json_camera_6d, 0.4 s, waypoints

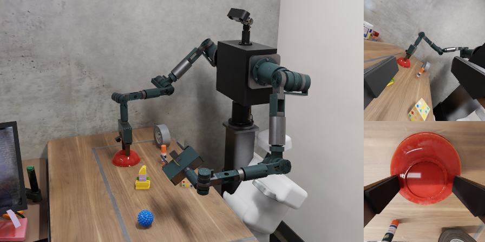R -301 157 2053, 0 94 34, -33 -32 89, 80. L -45 130 1621, -43 -44 79, 77 -63 7, 80. Camera 914, 0 -94 -34
{"right": {"position": [-0.301, 0.157, 2.053], "rotation": [-0.942, 0.111, -0.315, -0.334, -0.324, 0.885], "gripper": 0.080}, "left": {"position": [-0.045, 0.130, 1.621], "rotation": [-0.468, -0.639, -0.611, 0.770, -0.634, 0.073], "gripper": 0.080}}

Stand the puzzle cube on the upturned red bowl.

{"right": {"position": [-0.245, 0.107, 1.993], "rotation": [-0.873, 0.072, -0.483, -0.484, -0.263, 0.835], "gripper": 0.080}, "left": {"position": [-0.045, 0.130, 1.621], "rotation": [-0.469, -0.638, -0.611, 0.769, -0.635, 0.073], "gripper": 0.079}}
